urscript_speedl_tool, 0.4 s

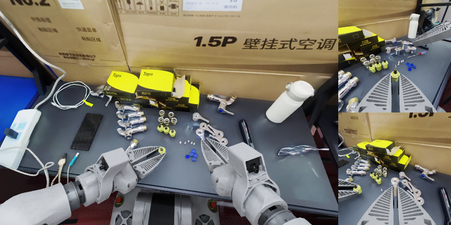R 103 464 181, -26 58 77, 95 0 32, 9. L -43 512 169, 68 51 53, 61 0 -79, 17. Camera 562, -2 85 53, 100 2 0

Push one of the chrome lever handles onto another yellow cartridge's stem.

speedl(in_tool([0.000, 0.000, 0.000, 0.00, 0.00, 0.00]), a=5) # right
rq_move(255) # right
speedl(in_tool([-0.034, 0.043, -0.009, -0.02, 0.01, 0.02]), a=5) # left
rq_move(255) # left
